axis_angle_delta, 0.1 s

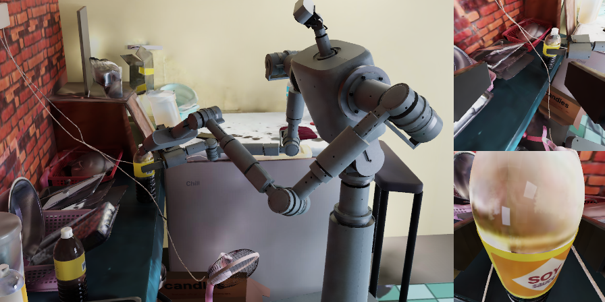R 644 -543 170, 98 2 -21, 2 -100 0, 88. L 643 -185 366, 28 -81 -52, -95 -32 0, 88. Base. Head -29 49. Camera 872 1390 930, -28 -90 -34, -96 30 0

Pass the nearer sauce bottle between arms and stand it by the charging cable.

right position: -0.1 0.0 -0.2; rotation: -0.26 0.95 0.16 0.4; gripper: 8.8
left position: 0.0 0.0 0.0; rotation: -0.78 0.02 -0.63 0.1
head: 0.1 0.1
